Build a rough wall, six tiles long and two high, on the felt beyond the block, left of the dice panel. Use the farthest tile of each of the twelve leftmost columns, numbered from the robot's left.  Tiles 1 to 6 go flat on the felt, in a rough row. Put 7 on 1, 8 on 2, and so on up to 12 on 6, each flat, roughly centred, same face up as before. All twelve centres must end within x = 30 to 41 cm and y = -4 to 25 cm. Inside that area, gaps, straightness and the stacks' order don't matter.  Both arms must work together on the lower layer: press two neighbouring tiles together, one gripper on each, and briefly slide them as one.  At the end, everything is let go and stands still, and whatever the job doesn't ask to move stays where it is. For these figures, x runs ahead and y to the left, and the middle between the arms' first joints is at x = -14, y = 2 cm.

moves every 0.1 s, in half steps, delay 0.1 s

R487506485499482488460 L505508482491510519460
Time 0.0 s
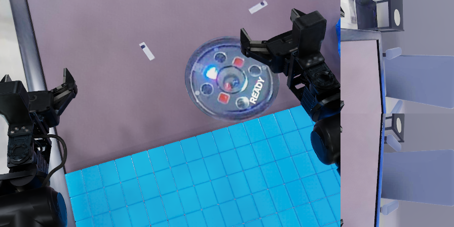C570 R546691373464527590593497538107e594657245 L434691345490526596599497511107e456658209

R474514468496466476460 L509514465481518537460
R465520455496460470468 L516520447479522543469
R456524445496458468487e557480516 L523524438479522543489e432478445
R454528440494458467500e553478520 L523532432479522543500e432474445
R454528442496458470500 L525532430479524545500
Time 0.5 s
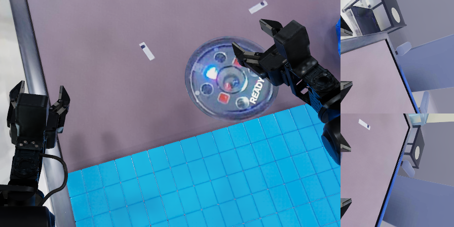C570 R538696363446540574574481564066e603654248 L436695334493539592595531494067e445655200

R452526444498458472500 L525536430477524542500
R454530442496458470500 L525536432477524542500
R454528444496460470500 L523534432477522542500
R452526446496460470500 L525536432477522540500
R452526446496458470500 L525534432479524541500
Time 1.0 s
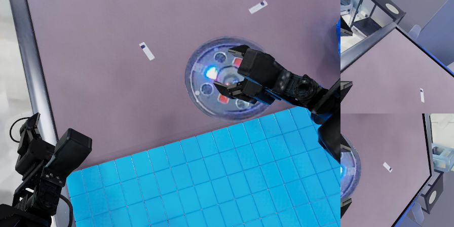C570 R527703349437557552542469585066e610650254 L440703318492553585575560470067e434649191

R452522446498458472500 L525534432479524543500
R454520446498458472500 L525532430477524542500
R454520446496458472500 L527528432477524540500
R461516459496458470500 L522522445479522541500
R468514468498460470500 L519520455479522541500
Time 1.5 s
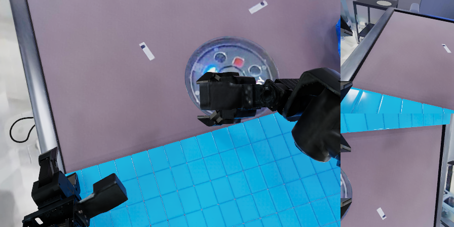C570 R514711332441578521493468595066e607646265 L444711299483565574535574443067e425643190

R479502488501478484500 L514510477488514523500
R490498501500494496500 L506506494496504506500
hold
hold
hold
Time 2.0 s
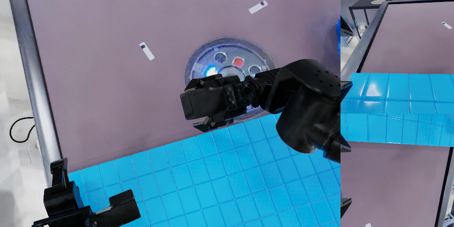C570 R511712330447584514477470593066e604644271 L446713295480568570520573435067e424643193

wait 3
L502504496
L503510492
L503514490
L505516490
L505514490
L505514490
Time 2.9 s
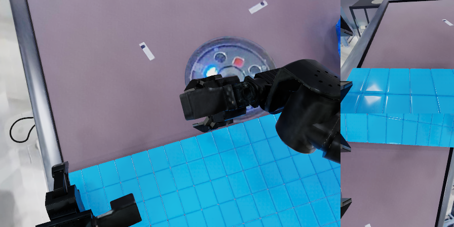C570 R511712330447584513477470593066e604644271 L446715293479568570519574435067e424643192

L505514490
L505514492
L502510494
L502506496
L500506500
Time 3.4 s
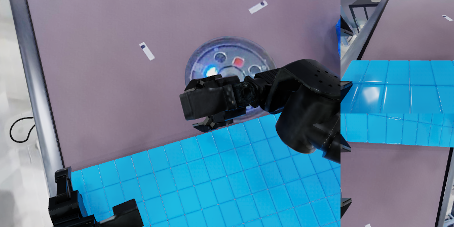C570 R511712330447584513477470593066e604644271 L447718292479568570519573435067e425644191

L500508500
L500506500
L502506500
L500508500
L500500500
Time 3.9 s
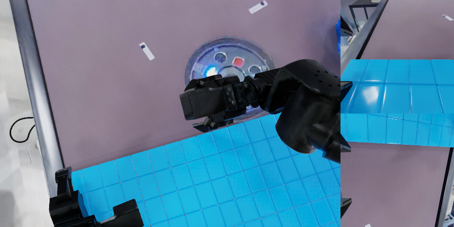C570 R511712330447584513477470593066e604644271 L447719292479567571519574435067e426644191

L500500500500500500500
L500498500
hold
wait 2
L502496502
L502494504498500498500
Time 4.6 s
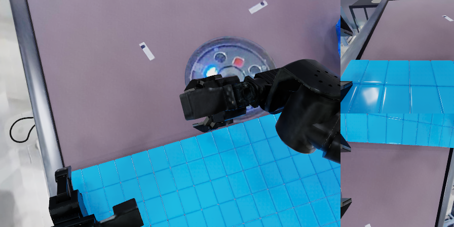C570 R511712330447584513477470593066e604644271 L447719292479567571519574435066e426644191

L500500504
L498504504
L498508502
L500508504
L500508504
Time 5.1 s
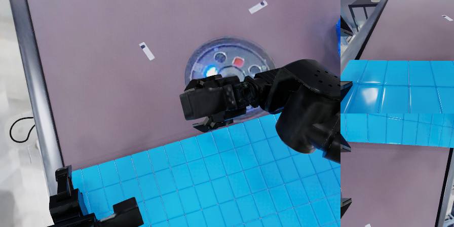C570 R511712330447584513477470593066e604644271 L447719293479568571519574435066e426644192

L498510504
L497510508
L495510512
L497508510
L495508512490500497500
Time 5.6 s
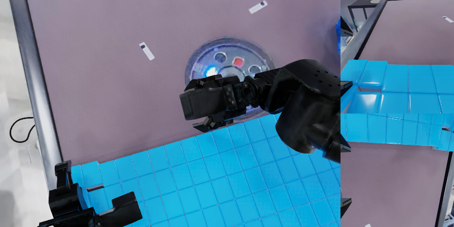C570 R511712330447584513477470593066e604644271 L446719296479567571519574436066e426645194

L495508516484500493500
L495506518482502493500
L493500516488502495500
L495498512479502490500
L498502504463502483500
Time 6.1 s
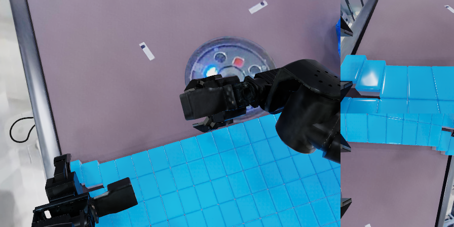C570 R511712330447584513477470593066e604644271 L446721298484576563522565427066e425644198

L497492512461502481500
L497494512461504483500
L493498512463504483500
L493500510463502483500
L493504512461502483500
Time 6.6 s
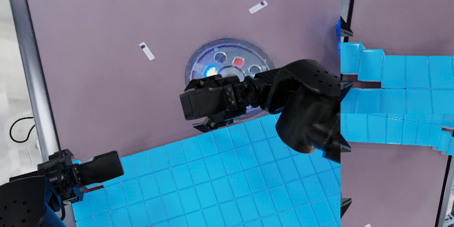C570 R511712330447584513477470593066e604644271 L447724296502597525529523407066e420641211

L499508514461502481500
L495504514479500490500
L495498514
hold
hold
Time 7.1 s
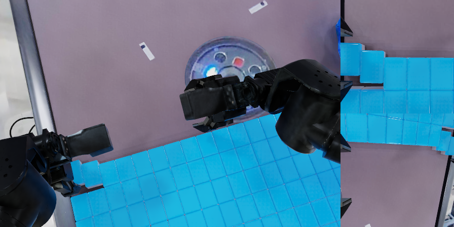C570 R511712330447584513477470593066e604644271 L446725298512599504529500404066e421639221

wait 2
L502508500
L502516498500504500500
L502518498
L500516498
L500514500
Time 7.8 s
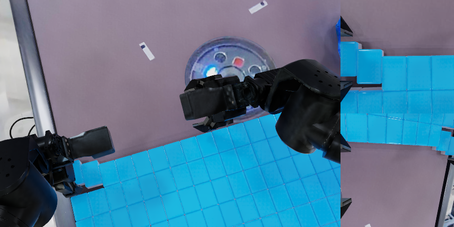C570 R511712330447584513477470593066e604644271 L447727298512599504527500404066e422640222

L500508498500500500472
L502502498500500500472
L502500498500500500482
L502500498500500500488
L500500498500500500488
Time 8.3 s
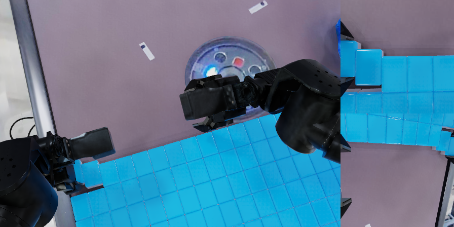C570 R511712330447584513477470593066e604644271 L447729298512599504527500404051e422640222

L500500498500500500488
L500492500
L500484500
L498488500
L498496502
L496498502
L496498502
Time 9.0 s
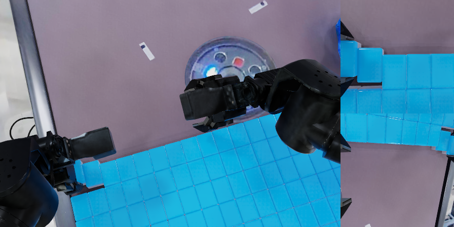C570 R511712330447584513477470593066e604644271 L447727297512599503527500404051e422640221

L496498502
L496498502
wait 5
L500466502
L500432500
L512440527
L525466546
L541494563
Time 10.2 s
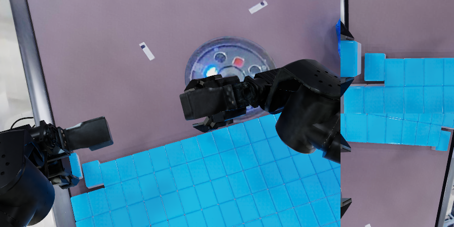C570 R511712330447584513477470593066e604644271 L448717300511599503527500404051e420638224

L545512572
L549526576500498500490
L548534578
L541538563
L532538551
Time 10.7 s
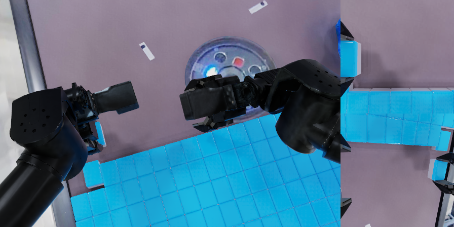C570 R511712330447584513477470593066e604644271 L459722318512599504529501404051e433640239

L516534525
L508524507
L502518498
L506514498
L506508498
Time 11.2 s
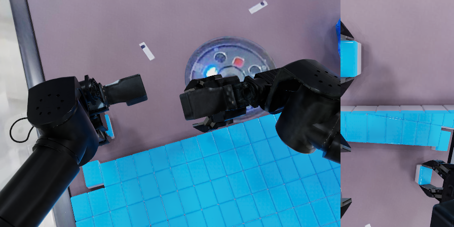C570 R511712330447584513477470593066e604644271 L461728323511599504529501404051e441641245

L504504498
L504502498
L504502498
L504502498
L504502498
L504502498
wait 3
L502502498500500500516
L502502498500500500516
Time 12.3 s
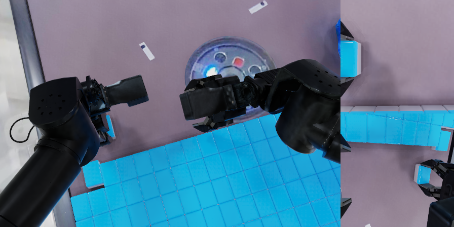C570 R511712330447584513477470593066e604644271 L462729323511599504529501404052e441641246

L500500498500500500512
hold
hold
hold
hold
L498488502518498507500
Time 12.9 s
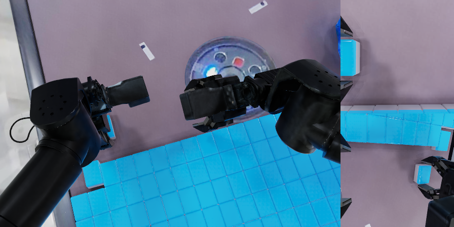C570 R511712330447584513477470593066e604644271 L462729323512599504528501404065e441641244

L498476504535498515500
L500470476539498515500
L496466452537498517500
L493472429537498517500
L496476417537500515500
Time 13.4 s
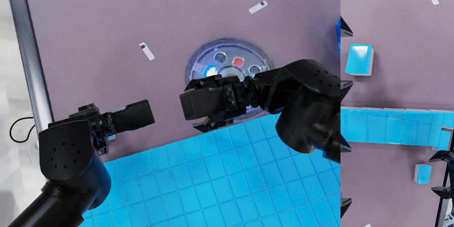C570 R511712330447584513477470593066e604644271 L459720320496593536529536411065e434646228

L493488407535500515500
L491494409535500517500
L492502421535498517500
L495508435535498515500
L499510460518498507500
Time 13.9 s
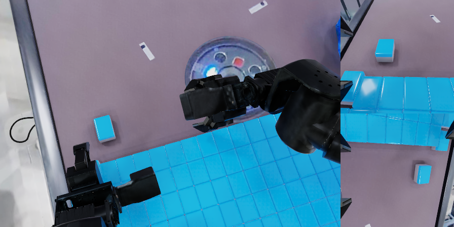C570 R511712330447584513477470593066e604644271 L456716302482571568521570432065e429648203

L501510480
hold
L500496502
L500498502
hold
hold
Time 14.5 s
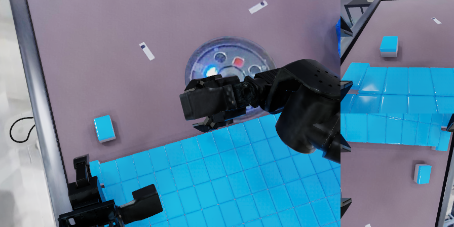C570 R511712330447584513477470593066e604644271 L456717298480568570520573434065e431648198

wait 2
L500508500
L500516500502500502500
L500512498
L500510498
L502510500
L500508502
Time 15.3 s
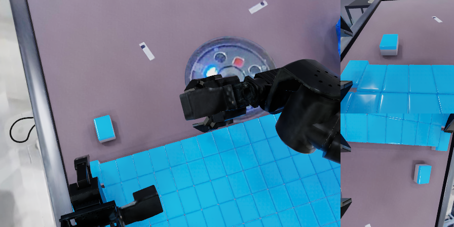C570 R511712330447584513477470593066e604644271 L456719298479567571519574435065e432649198

L500504504
L497500510
L497500516
L495502520490500495500
L495504520481500491500
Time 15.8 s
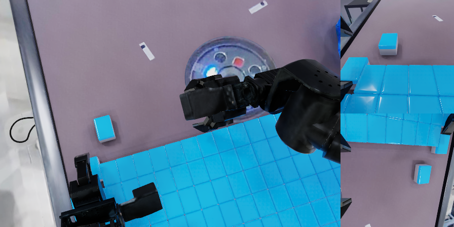C570 R511712330447584513477470593066e604644271 L455720300479568571519574435066e432649199

L490498521486502493500
L493496516477502490500
L496500504461502483500
L497492510461504481500
L495492510461504483500
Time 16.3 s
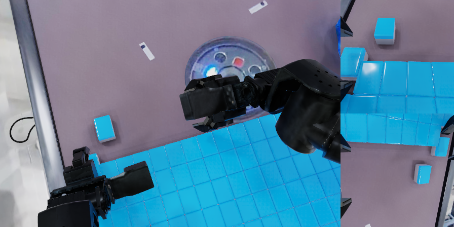C570 R511712330447584513477470593066e604644271 L455723301489586550526551418066e428647207

L491496509461502483500
L491500511461502483500
L493504512461502483500
L495506514461502483500
L493502514481500491500
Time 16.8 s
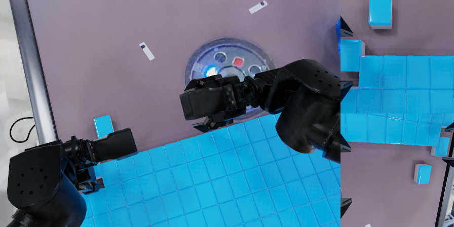C570 R511712330447584513477470593066e604644271 L456725300509599509529506404066e425643221

L495498512
hold
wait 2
L502508498498502500500
L502516498
L502520498498504500500
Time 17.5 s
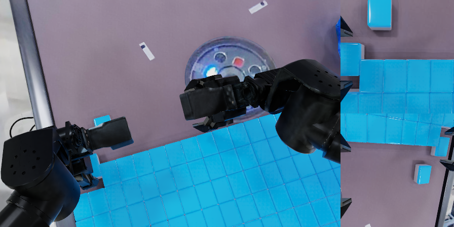C570 R511712330447584513477470593066e604644271 L455726301512599504529501404066e426642226

L502512498
L500510498
L500512500
L500510498500500500472
L502504498500500500472
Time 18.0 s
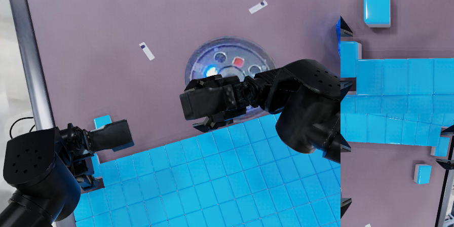C570 R511712330447584513477470593066e604644271 L455729301512599504527500404061e427643226

L502502498500500500482
L500502498500500500488
L500502498500500500488
L500502498498500500488
L498494498
L496486498
L496486500
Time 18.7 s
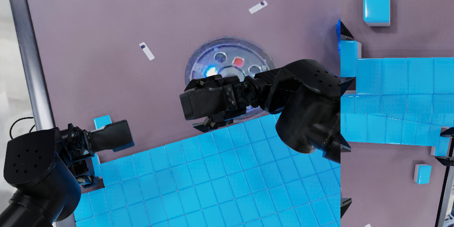C570 R511712330447584513477471593066e604644271 L456729301512599503528499404051e427643226

L496494502
L496498502
L496498500
L496498500
L496498502
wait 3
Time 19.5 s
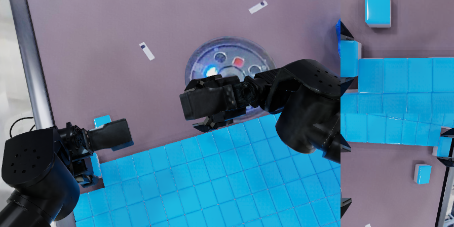C570 R511712330447584513477471593066e604644271 L455727301512599503527500404051e427642226

hold
L498468500
L500438500
L516440525
L531456546
L547476564
L554488576
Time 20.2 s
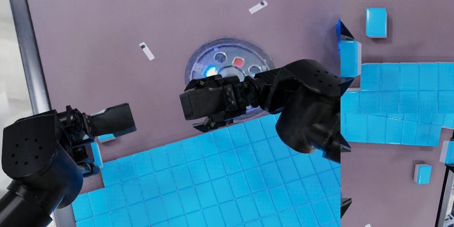C570 R511712330447584513477471593066e604644271 L457717304512599502528499404051e425640229

L556500578
L556508580
L547518566502500500490
L538524553
L522536526
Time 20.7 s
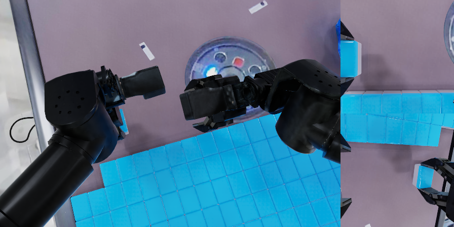C570 R511712330447584513477471593066e604644271 L470719324511599503528500404051e441640246

L509542509
L500542498
L500538494
L502524496
L504512498
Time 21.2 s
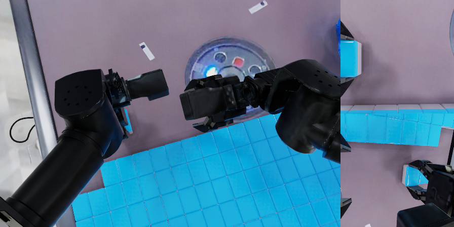C570 R511712330447584513477471593066e604644271 L471728326511599503528500404051e448641250

L506504500
L506502500
L506502498
L506502498
L506502498
L506502498
L504502498
hold
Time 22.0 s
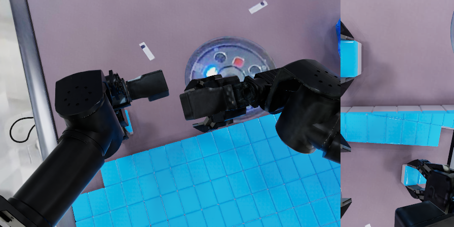C570 R511712330447584513477471593066e604644271 L471729326511599504528500404051e448641250

hold
hold
L502502498500500500516
L502502498500500500516
L500500500500500500512
hold
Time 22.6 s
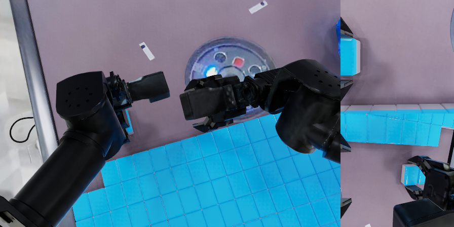C570 R511712330447584513477471593066e604644271 L472730326512599503528500404063e449641250

hold
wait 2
R478512498502498502500 L476480494511500489500
R454526499502496504500 L455462489522502478500
R430538497502496504500 L421462478524502476500
R418542500502496504500 L416462474524502476500
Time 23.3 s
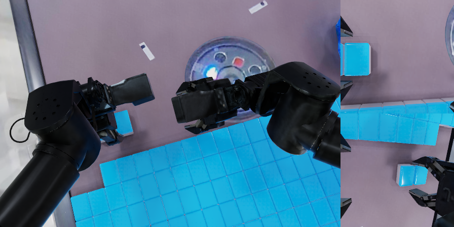C570 R505716330445583513476469592066e598645272 L466724325522597513527507404065e438642241

R410542495502496504460 L424482476524502476460
R410542499504496502460 L435502479524502476460
R424536498502496504460 L463536483522502476460
R440530500502496504470 L479560490522500476472
R470518502502498502482 L495544492511500485483
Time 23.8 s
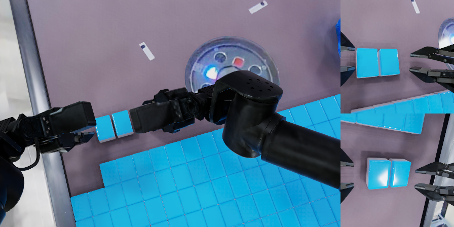C570 R484726329442580513474466590018e579647274 L453724322545582534526524407017e425641226

R490504499500498500494 L494518494500498496495
hold
hold
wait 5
R492502497 L510498503
R482502495 L518498505
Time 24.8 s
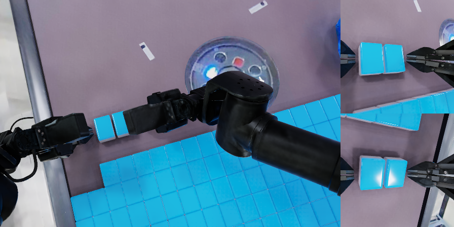C570 R482728329441580513473466590002e575647274 L453728321548580536528525407003e427642226

R477498492 L520500505
R480498497 L516502501
R486500499 L506504498
R488500497 L502504496
R480498493e491490511 L494504494
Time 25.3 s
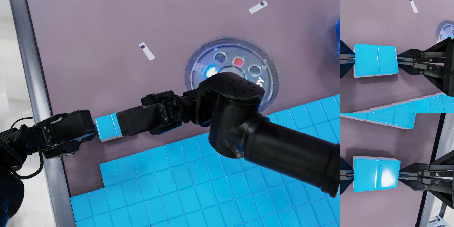C570 R479728329442580513473466590002e571646274 L455728322548580537529525408003e428643227

R475498492e487490513 L489502491
R471496492 L483502491
R467494490 L479502490
R475494490 L486502493
R477496492 L488500495
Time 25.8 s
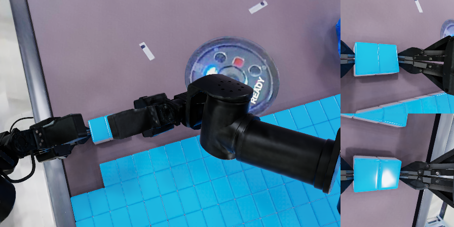C570 R475729328442581513473466590002e568645276 L452728321548580536528525407003e427642226

R477496492 L488498495
R473494490e485490509 L484500495
R477496490e487490511 L486500495
R479494492 L490498495
R480494493 L492498495
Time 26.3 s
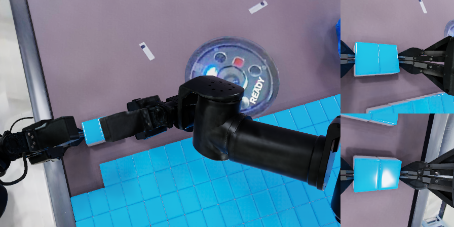C570 R471729326442580513473466590002e565643277 L448728319548580536528525407003e426642226

R480496495 L494500498
R482496495 L494500498
R486496493
R488496493
R490496495
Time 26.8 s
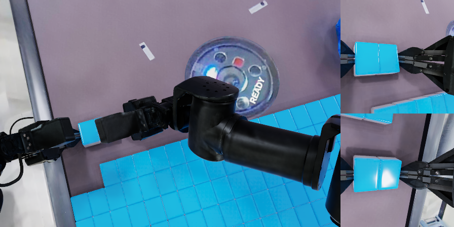C570 R470729326442581513473466590002e563643277 L446728319548580536528525407003e425641226

R490496495
R490496495
R490496495
R492496495
R494496496
R494496498
R494496498 L504498500
R496496498 L506498500
R506492500 L494494498
R516488503 L484490495
R546482507502502498540 L484482495509494517540
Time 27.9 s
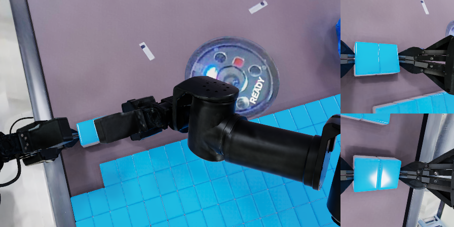C570 R469728325441580513473466590002e566643277 L445727319549579536528525407003e424641224

R575478514502506494540 L486476497516486531540
R603478516503506492540 L520470475518486533540
R617478517505504492533 L539472459519484536532
R625482519505504492521e614486504 L563478440520486534520
R627482517503506492510e608480500 L574486427518486531509
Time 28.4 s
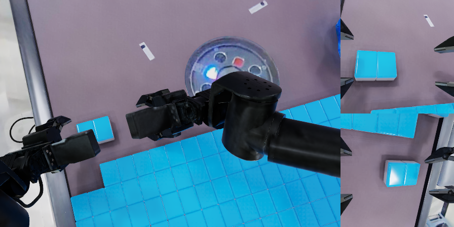C570 R488720327444581516474465590059e586644277 L447719316518582555529549418061e421641210

R625482517505506492500 L578494424516486531500
R625482515505506492500 L582498426516486531500
R625482517503506492500 L573502437518486531500
R625484517503506492500 L562508446516486531500
R625484517503506492500 L535512466507492517500
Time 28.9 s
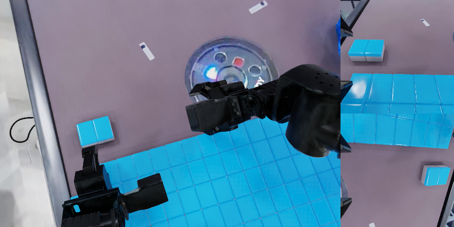C570 R516715330448583520475463590065e611637275 L462715302484570570521571433066e432649200

R625484515503506492500 L517512483
R625484517505504492500 L492504497
R625486517505504492500 L492504497
R627490517505506490500 L492502497
R625492515505506490500 L494502498
